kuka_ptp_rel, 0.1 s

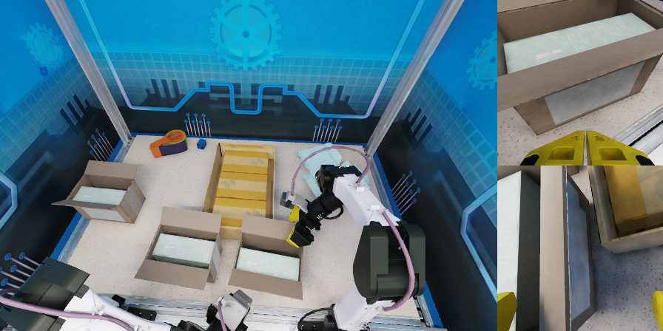R joints 3 97 75 -80 -39 -72, 251 -181 136, -22 61 -76, 91 -15 -39, 93. L joints -102 92 49 -17 -60 -56, 50 -48 117, 77 -48 -43, -53 -85 0, 1. Camera -83 -67 818, 65 4 -76, 6 -100 0

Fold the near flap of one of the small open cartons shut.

R: PTP_REL {A1 -0.07, A2 0.02, A3 0.00, A4 -0.07, A5 -0.05, A6 -0.11}
L: PTP_REL {A1 -0.02, A2 -0.05, A3 0.02, A4 -0.04, A5 0.01, A6 0.03}
L: GRIP(0.9)
